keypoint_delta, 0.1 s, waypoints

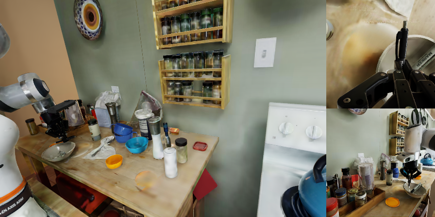R -529 378 764, 28 96 -3, -16 1 -99, 8. Camera 467, -3 32 95, 100 9 0

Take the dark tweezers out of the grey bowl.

R500494491500499491503498506
